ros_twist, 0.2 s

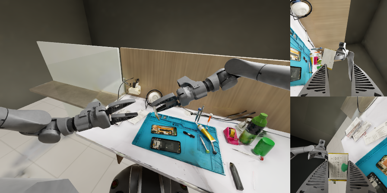R 237 -26 222, -9 90 -43, 43 -35 -83, 58. L 186 83 251, 28 -95 13, -15 9 98, 75. Base. Camera -236 28 569, 86 1 -52, 1 -100 1

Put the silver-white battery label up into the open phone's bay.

right_twist: {linear: {x: 0.018, y: -0.030, z: -0.077}, angular: {x: -0.47, y: -0.32, z: 0.40}}
right_gripper: {position: 0.048}
left_twist: {linear: {x: 0.008, y: 0.019, z: -0.035}, angular: {x: 0.17, y: -0.04, z: -0.03}}
left_gripper: {position: 0.078}
cmd_vel: {linear: {x: 0.000, y: 0.000}, angular: {z: 0.00}}
